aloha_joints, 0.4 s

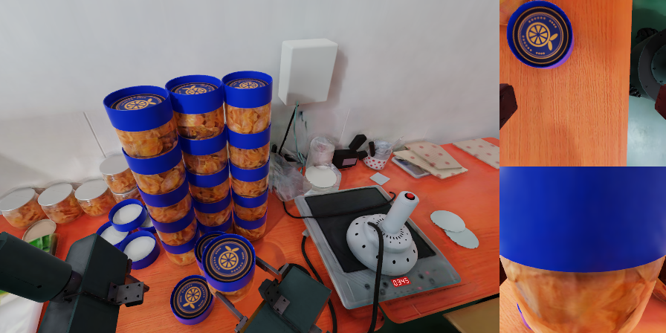R joints 136 -89 30 99 -25 -22 -145, 599 19 152, 65 76 -7, 76 -65 -1, 85. L joints -156 -82 145 -136 -44 120 -10, 535 189 148, 8 -32 -94, -97 -24 0, 86. Base. Camera 388 0 596, 77 0 -64, 0 -100 0
[-2.721, -1.439, 2.533, -2.380, -0.761, 2.099, -0.182, 1.00, 2.382, -1.556, 0.521, 1.728, -0.434, -0.386, -2.522, 0.99, 0.000, 0.000, 0.000]

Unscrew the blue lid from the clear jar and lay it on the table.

[-2.785, -1.707, 2.639, -2.088, -0.652, 2.204, -0.237, 1.00, 2.142, -1.543, 0.627, 1.654, -0.584, -0.145, -2.554, 0.81, 0.000, 0.000, -0.001]
